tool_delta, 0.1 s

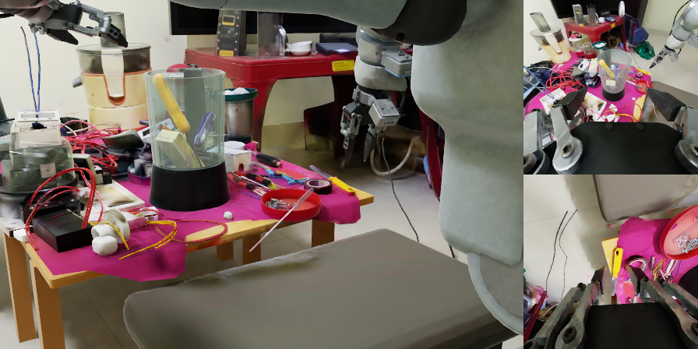R 191 321 1170, -11 97 23, -91 0 -42, 40. L -251 79 966, 42 47 78, 88 0 -47, 101. Camera 398, 0 29 96, 100 0 0

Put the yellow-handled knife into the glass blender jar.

R501505511502500506501 L500500500500500500499
